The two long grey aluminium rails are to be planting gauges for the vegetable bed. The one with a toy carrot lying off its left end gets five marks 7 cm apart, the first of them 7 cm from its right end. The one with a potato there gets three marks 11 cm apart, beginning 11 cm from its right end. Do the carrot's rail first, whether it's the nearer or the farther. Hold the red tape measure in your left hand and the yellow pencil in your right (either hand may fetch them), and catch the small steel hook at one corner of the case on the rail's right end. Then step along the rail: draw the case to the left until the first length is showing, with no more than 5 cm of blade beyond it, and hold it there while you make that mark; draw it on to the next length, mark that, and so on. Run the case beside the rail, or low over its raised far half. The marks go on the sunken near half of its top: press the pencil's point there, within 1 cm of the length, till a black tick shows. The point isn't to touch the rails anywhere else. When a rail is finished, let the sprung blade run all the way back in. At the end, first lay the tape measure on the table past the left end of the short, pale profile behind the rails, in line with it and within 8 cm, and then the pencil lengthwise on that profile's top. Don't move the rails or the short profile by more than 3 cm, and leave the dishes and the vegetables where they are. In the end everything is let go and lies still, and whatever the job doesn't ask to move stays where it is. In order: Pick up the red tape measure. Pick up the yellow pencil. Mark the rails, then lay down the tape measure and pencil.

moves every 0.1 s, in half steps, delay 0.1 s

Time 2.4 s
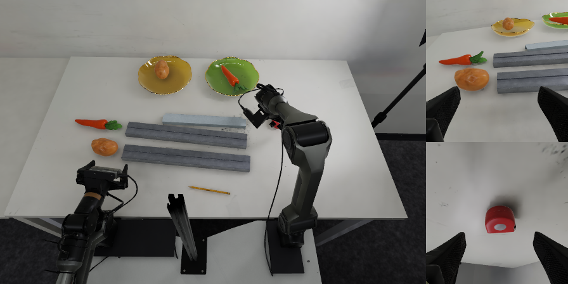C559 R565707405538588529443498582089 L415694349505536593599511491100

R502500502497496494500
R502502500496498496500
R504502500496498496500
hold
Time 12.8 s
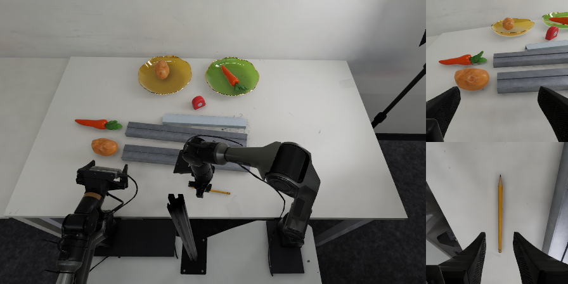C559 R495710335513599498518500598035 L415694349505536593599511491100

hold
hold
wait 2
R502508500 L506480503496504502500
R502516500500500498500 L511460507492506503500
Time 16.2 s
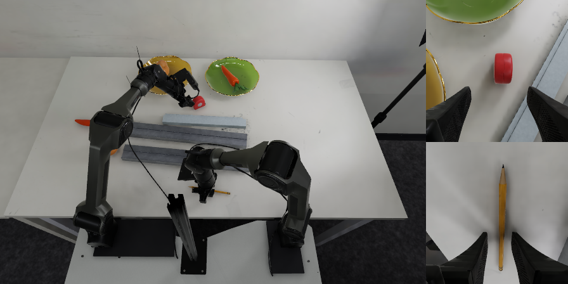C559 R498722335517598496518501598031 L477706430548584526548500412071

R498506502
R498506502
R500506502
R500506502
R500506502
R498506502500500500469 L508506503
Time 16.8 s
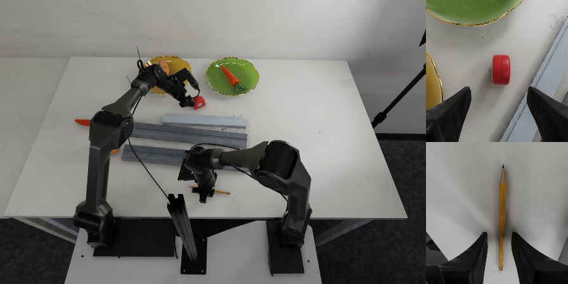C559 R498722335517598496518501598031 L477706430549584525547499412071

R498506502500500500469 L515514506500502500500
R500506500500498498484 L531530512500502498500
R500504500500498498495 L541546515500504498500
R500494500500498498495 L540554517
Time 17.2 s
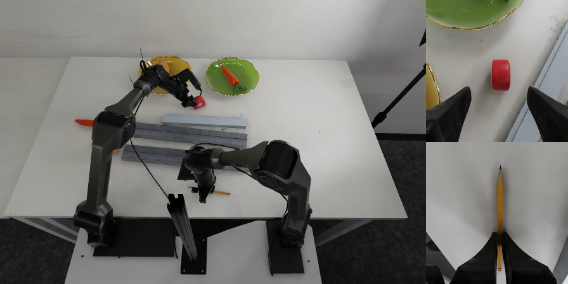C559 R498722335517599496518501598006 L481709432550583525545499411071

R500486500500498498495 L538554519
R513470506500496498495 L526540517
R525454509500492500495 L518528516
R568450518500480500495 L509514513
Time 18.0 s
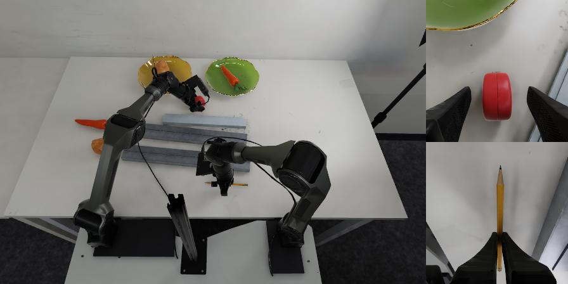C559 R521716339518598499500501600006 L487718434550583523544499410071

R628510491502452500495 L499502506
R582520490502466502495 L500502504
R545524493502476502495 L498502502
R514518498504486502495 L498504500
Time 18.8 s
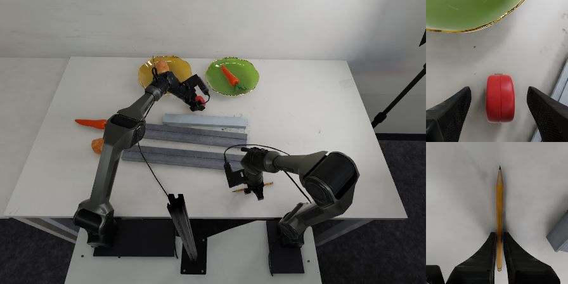C559 R538722339516599505478499598022 L487718434550583525545499411071

R503502492
R505502493
R505502493
R503502492
R503502492
R503502492
R503502492
R503502492
R503500494
R503500494
R503500494
R503502492
R503502492
R503502494
R503500494
R503500494 L500500500500500500460
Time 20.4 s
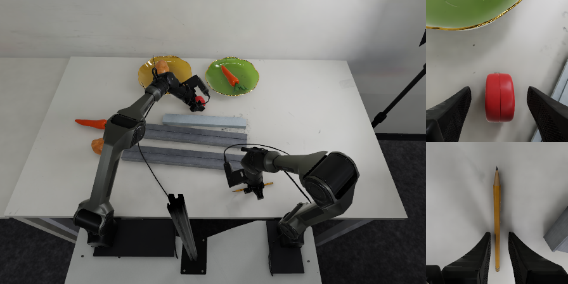C559 R538722339516599505478499598022 L487718434550583525545499411071

R503502494 L500500500500500500460
R503502492 L500500500500500500460
R503502492 L500498500500500500464
R503502492 L500488500500500500471
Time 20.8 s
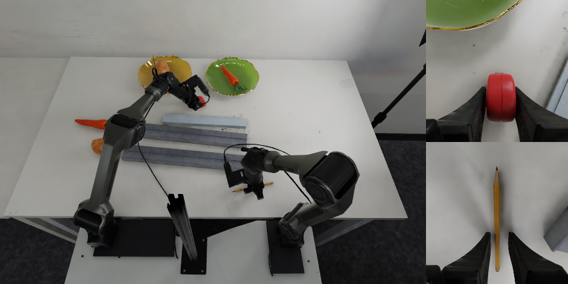C559 R538722339516599505478499598022 L487718434550583525545499411030

R503500494 L502476500500500500471
R503500494 L520454488504506500471
R503500494 L539432476506512503490
R503502492 L581422449512526503490
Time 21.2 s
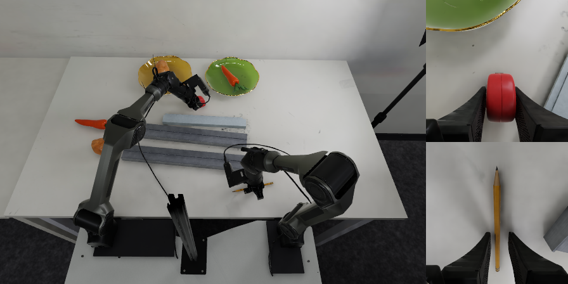C559 R538722339516599505478499598022 L488716433549584524543500410030

R503502492 L613416427516536504490
R503500494 L631430401517544506490
R503500494 L634446385515548508490
R503500494 L622466371513550512490
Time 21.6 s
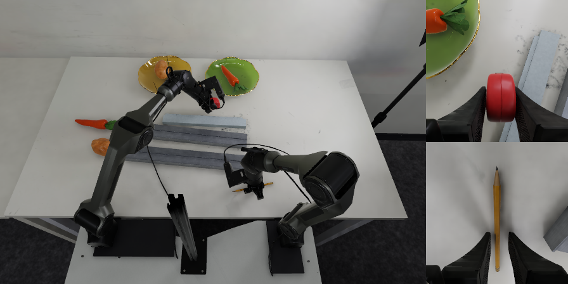C559 R538722339516599505478499598022 L509706419551584519522509403030

R503502492 L609480362511550513490
R503502492 L594494370508544515490
R503502492 L583508379504538515490
R503500494 L562520417503526510490
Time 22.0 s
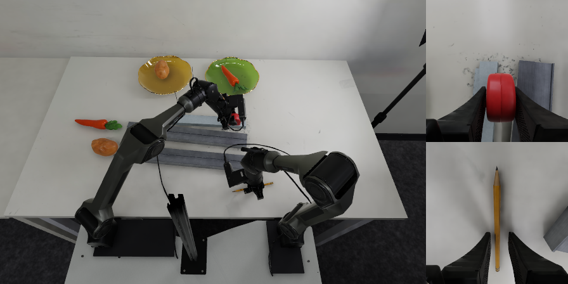C559 R538722339516599505478499598022 L526706396547588509494513401030

R503500494 L548526449501514506490
R503500494 L528524481502506502490
R503502494 L512520499
R503502494 L505508507
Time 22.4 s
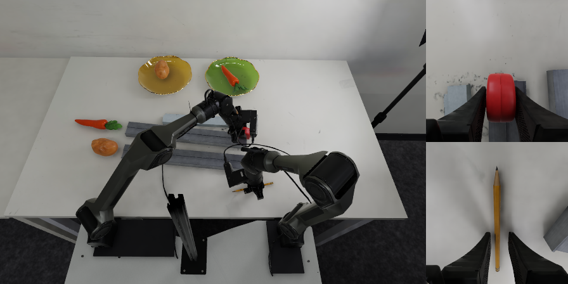C559 R538722339516599505478499598022 L532712389544589505486513402030

R503500494 L505498509
R503500494 L503496508
R503502492 L501496508
R503502492 L501496508
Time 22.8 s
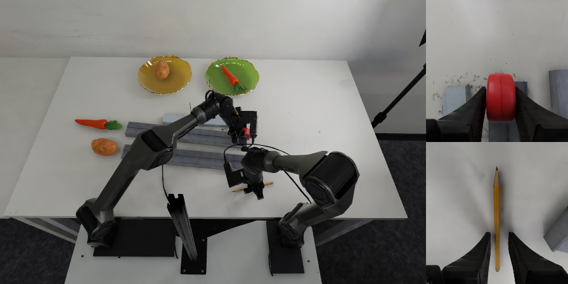C559 R538722339516599505478499598022 L533712389545589506486513402030

R503502492 L501496506
R503500494 L502496504
R503500494 L502496504
R503500494 L502498502
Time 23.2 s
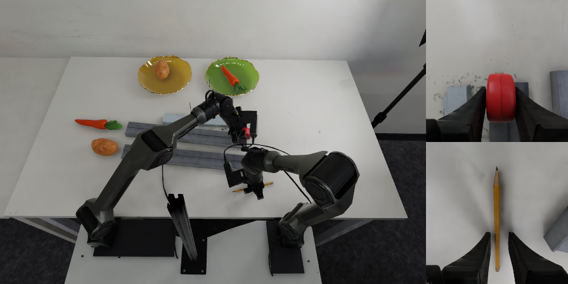C559 R538722339516599505478499598022 L533712389545589506486514402030

R503502492
R503502492
R503502492
R503500494
R503500494
R503502494
R503502492
R505492493
R505480493
R514468484494514497507
R523456479494530497507
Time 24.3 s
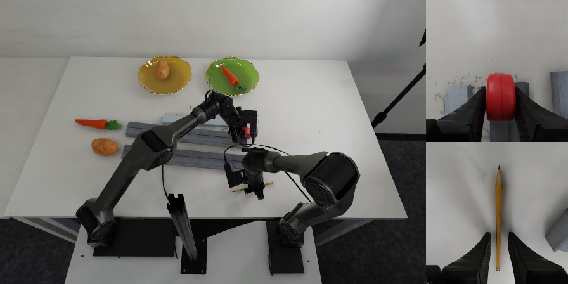C559 R539721338517598504478500598025 L533712390545589506487514402030

R532458468494558499505
R534462464494578501500
R531472461494592501500
R527478457492598501500
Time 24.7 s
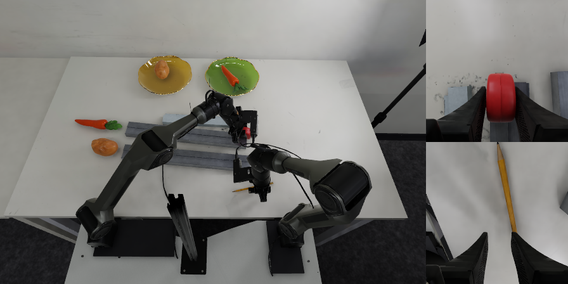C559 R545717332517598493514504599030 L533712390545589506487514402030

R519480460494600501500
R512480465496600502500
R503482474496600502500
R498482480496600502500
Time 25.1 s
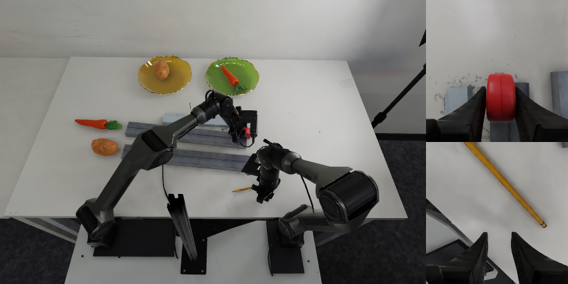C559 R548716327511598482564507577030 L533712390545589506487514402030

R494482485496600500500
R491480491498600500500
R486482496498600500500
R484482502498600500500
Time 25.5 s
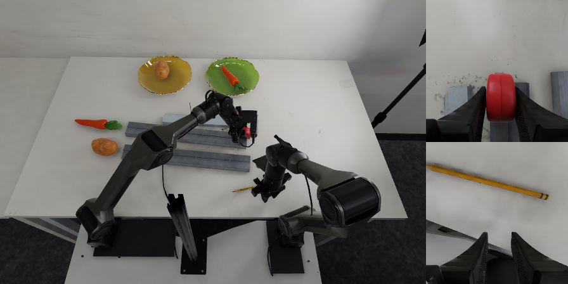C559 R548714325500597478595507531030 L533712390545589506487514402030

R483482508496602500505
R482480512496602500505
R480480520496600500500
R479478524496600502500
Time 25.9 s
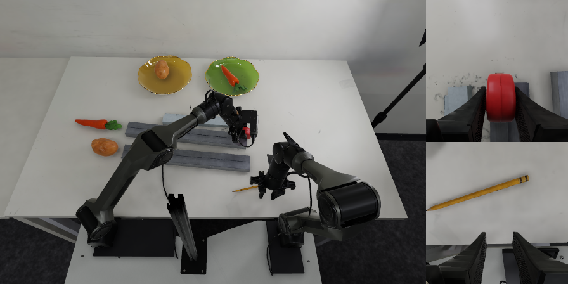C559 R546714326489597478597505476034 L533712390545589506487514402030

R478478532496600502500
R477476540496600502500
R476476548498600502500
R478476554498600502500
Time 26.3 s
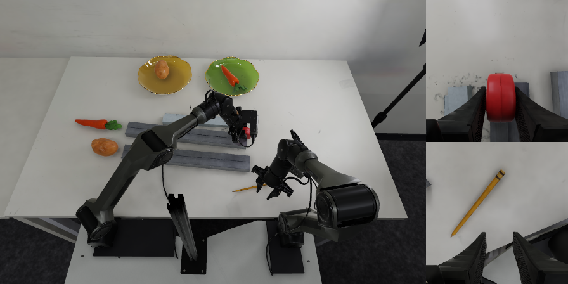C559 R543712329480596481570501428034 L533712390545589506487514402030

R478478554498592504500
R480480552498582504500
R485482543500556504500
R488484533502536504500
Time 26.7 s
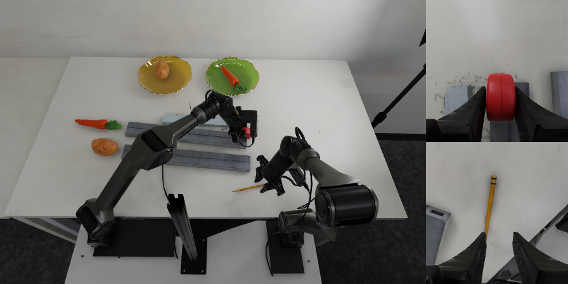C559 R541711335473596490530498405034 L533712390545589506487514402030

R491486523504518502500
R494488517504510502500
R494488515504506502500
R494488513
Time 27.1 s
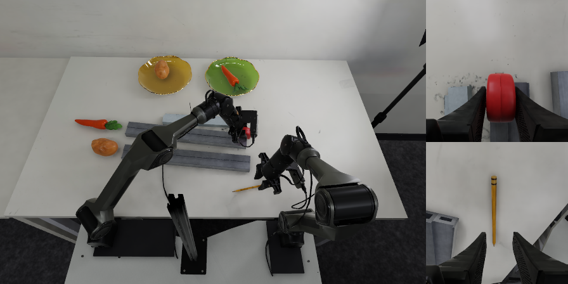C559 R540711336472596491524498403034 L533712390545589506487514402030

R494488513
R494488513
R497488512
R497492506
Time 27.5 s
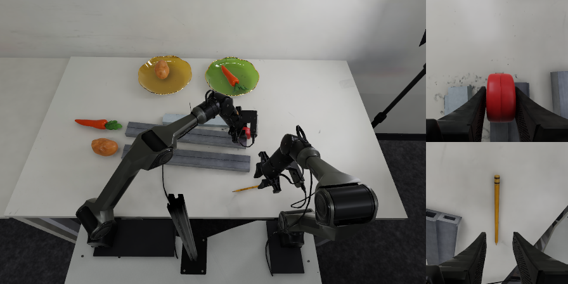C559 R540710338471596493523500403034 L533712390545589506487514402030

R498496502
R498498498
hold
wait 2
R496506498
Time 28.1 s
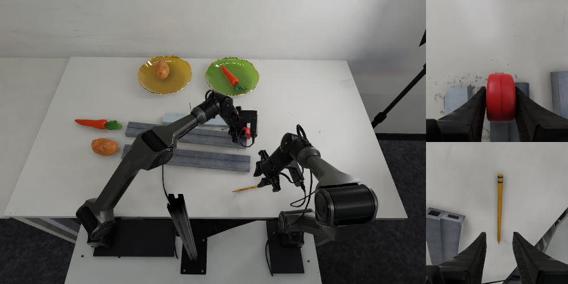C559 R540709338471595493523500403034 L533712390545589506487514402030

R492514497
R484532496500500500495
R479550493500502500495
R481560492
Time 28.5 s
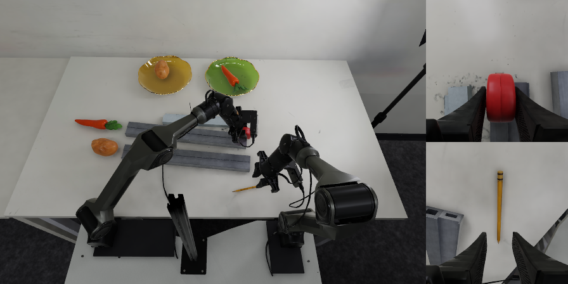C559 R538712338470595493523500403030 L533712390545589506487514402030

R485560494
R493550495
R496542496
R500532496
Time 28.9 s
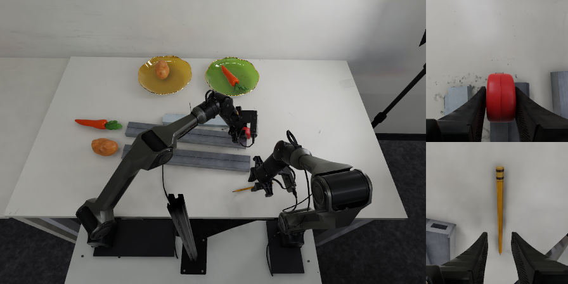C559 R536720338470595494520500402030 L533712390545589506487514402030

R500524496
R500516496
R501512494
R503512492
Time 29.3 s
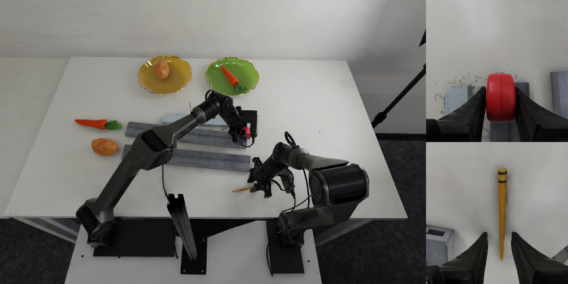C559 R535721338470595495520501402030 L533712390545589506487514402030

R503512492
R503510492
R503508494
R500506496
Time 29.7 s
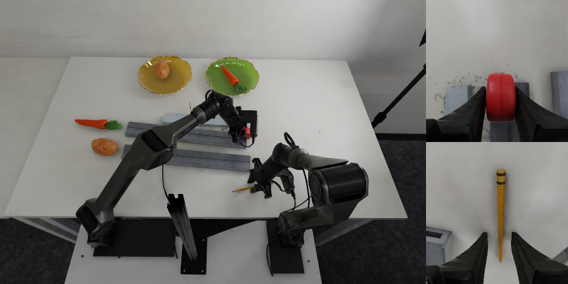C559 R536722338470595494521501402030 L533712390545589506487514402030

R501504494
R501504494
R501504494
R501504494
R501504494
R500504496
R501504494
R501504494
R501504494
R500504496498500500470
R500504496498500500470
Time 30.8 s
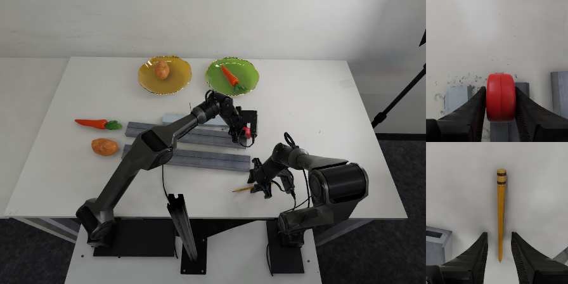C559 R535722338470595495521501402016 L533712390545589506487514402030

R503504494498500500484
R503504494498498498495
R503496494498498500495
R503488494498500500495
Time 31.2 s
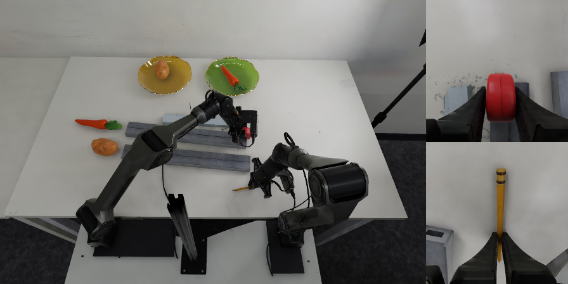C559 R535722338470595495521501402006 L533712390545589506487514402030

R510470501502498496495
R517452508509496495495
R546440538530490483495
R571436563549484476495
R599438586565478461495
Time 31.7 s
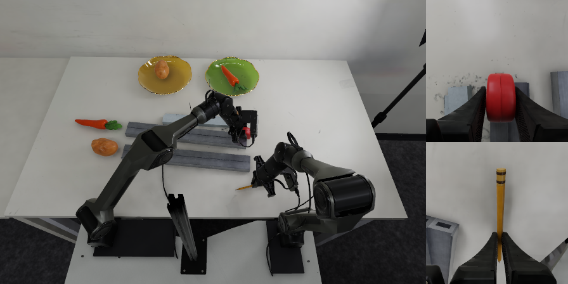C559 R541716340476597503527510404006 L533712390545589506487514402030

R613438602574474452495
R610436612581468447495
R603434613581462445495
R580436606577456445495
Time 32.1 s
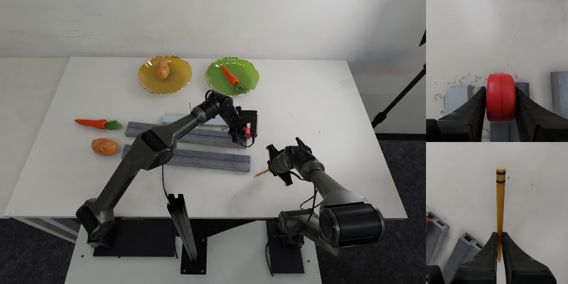C559 R557709355498592538548534419006 L533712390545589506487514402030

R560432604575450446495
R529430598572442450495
R507428593572436454495
R482424580569432460495
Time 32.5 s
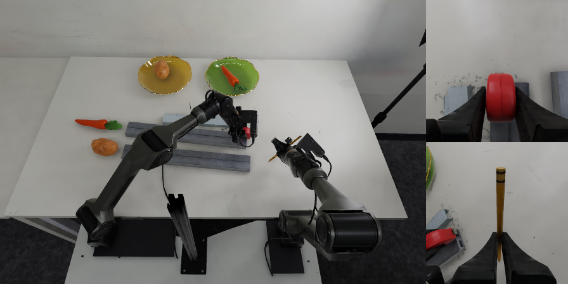C559 R565701369504571571578542453006 L533712390545589506487514402030

R468426569565428463495
R460434548551436474495
R464442532543444479495
R480456518528466485495
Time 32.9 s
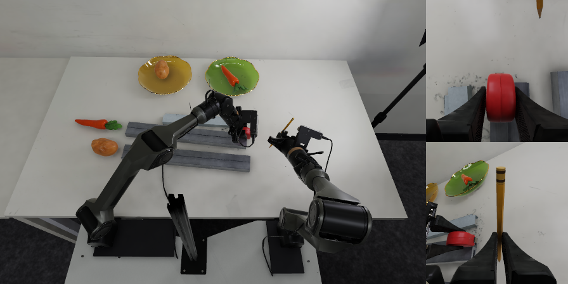C559 R560693378486548587594535496006 L533712390545589506487514402030

R489470511517480490495
R497480506511492495495
R503484506506496497495
R505486507506498497495
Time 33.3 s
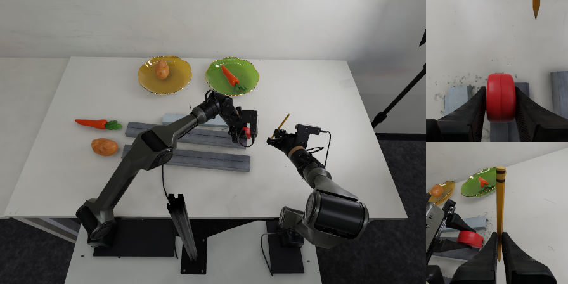C559 R558691379480543588595532506006 L533712390545589506487514402030

R505486507
R505486507
R505486507
R503488506
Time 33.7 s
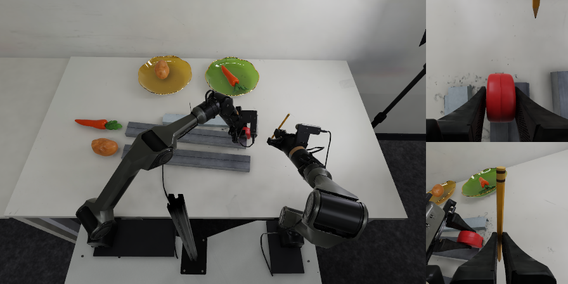C559 R558690379479543588595531507006 L533712390545589506487514402030

R504490504
R502492504
R500494502
hold
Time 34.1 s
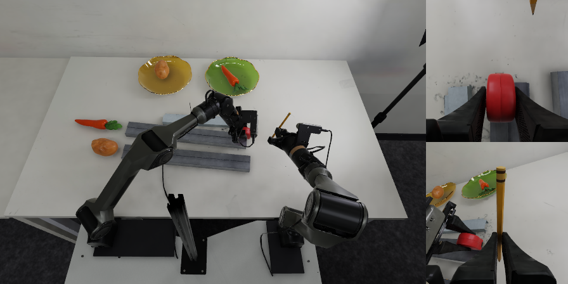C559 R559689379480542588595531507006 L533712390545589506487514402030

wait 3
L500502502
L500506502
L498510502
L496514504
L488514503
L482510502
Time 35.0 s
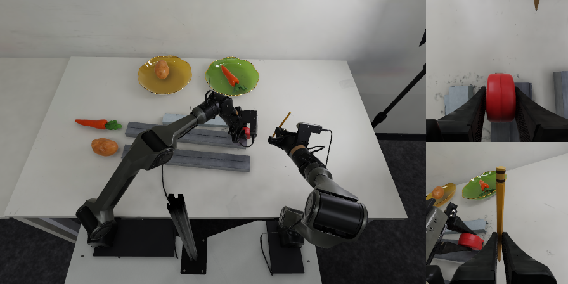C559 R559689380480542589595531508006 L533712390546588507488515402030

R500500502 L470508502
R496500504500498500495 L457508503
R471494521502482500495 L447506504
R449488538502466498495 L441504503
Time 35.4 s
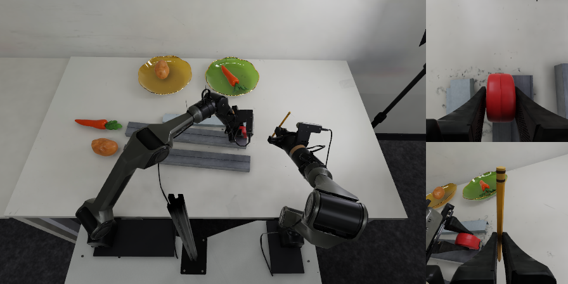C559 R558688381478541589595530509006 L528712391547588508488515402030

R407490551502438498495 L431502504497500506490
R377494556502420500495 L423498505497500506490
R362512540498412502495 L412498510491500507490
R360528524494410503495 L406496511485502508490
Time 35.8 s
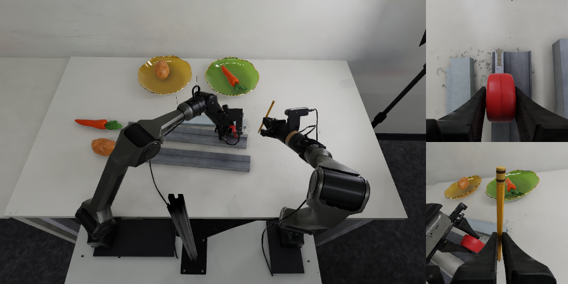C559 R542686391447540575585526546006 L518712392545589507488513402030

R376542508490428503495 L412494510479502510490
R393548499490446503495 L421494505475504509490
R422544495492470503495 L446496498481504506490
R444536497494486503495 L468498496487504505490
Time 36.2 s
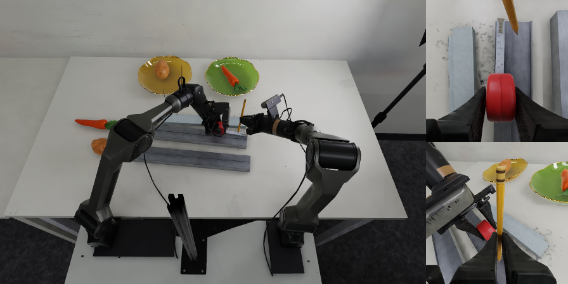C559 R523692392425542551564528571006 L506710395542591498489503401030

R466524498496496504495 L483504492494504503490
R481514504 L491504493
R493512505 L491504493
R500512504 L491504493
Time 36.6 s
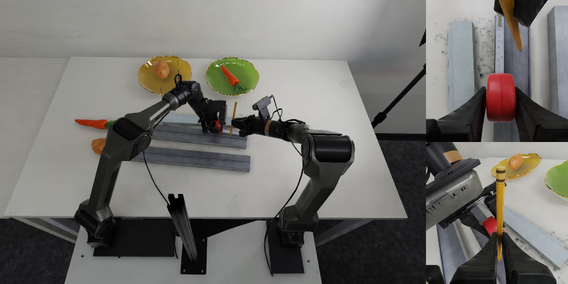C559 R519694392423541548562529573006 L505710395542591497488502401030

R502514504 L491504493
R502512502 L491504493
R502512502 L493502495
R502510502 L495504495
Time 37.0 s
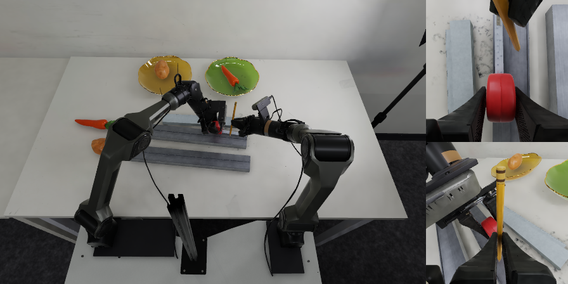C559 R519694392423542549562530572006 L505710395542591496487501401030

R500508500 L496502496
R500504500
hold
hold
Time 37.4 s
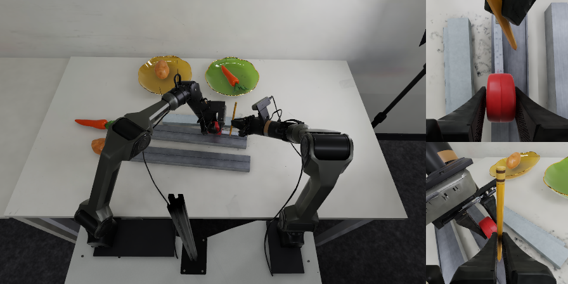C559 R519695392423542549563530572006 L504711394541591495487500401030

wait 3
R498506498
R498512498
R498524496
R499532494
R501536492
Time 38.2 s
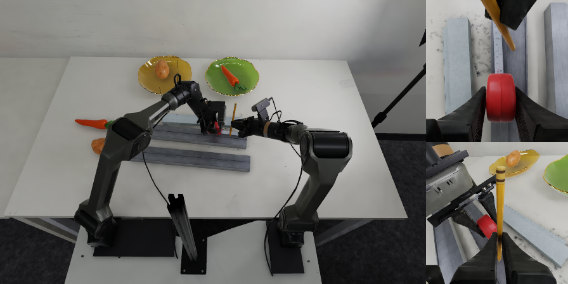C559 R519698392424543549563531571006 L504710394541591495487500401030

R501532492
R501522492
R503518490
R501508492
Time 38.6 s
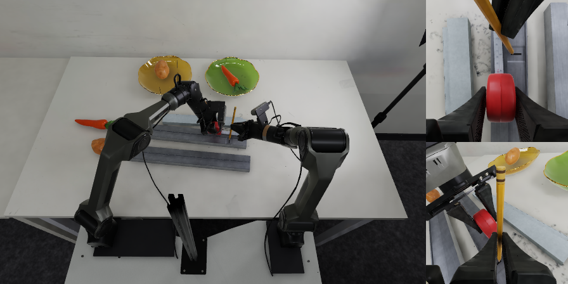C559 R519701392423541550562530572006 L504710394541591495487500401030

R501498492
R501482494
R500466496
R500460496
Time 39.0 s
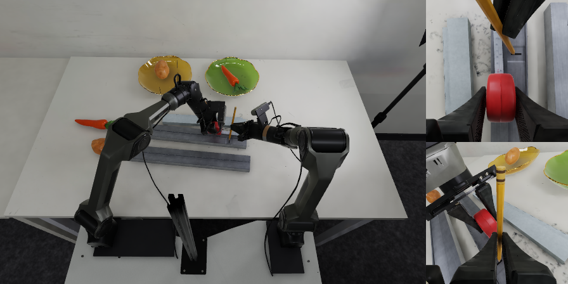C559 R519700391424542549563532571006 L504710394541591495487500401030

R500462500
R500472502
R500480502
R502484502
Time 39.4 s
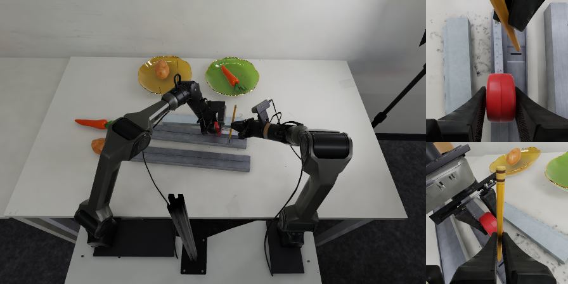C559 R519697391423543548563532571006 L504710394541591495487500401030

R502484502
R502484502
R500484502
R500488502
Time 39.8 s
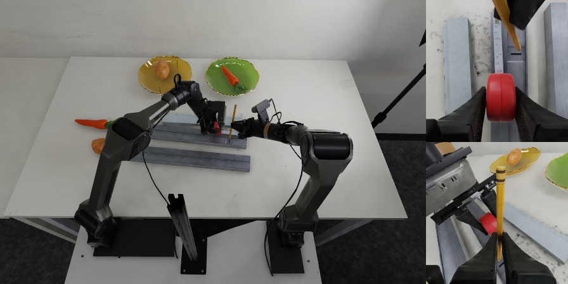C559 R519696391423542548562532571006 L504710394541591495487500401030

R500494502
hold
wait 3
R488498503 L488500503
R473494505 L473500505
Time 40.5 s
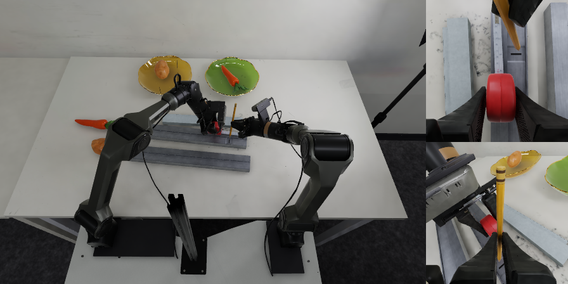C559 R519696391423542549562531572006 L504710394541591495487500401030

R446492510500498502495 L443502509498500498490
R426490513 L420502515
R422498515 L419502517501498494490
R426508513 L428502516503498494490
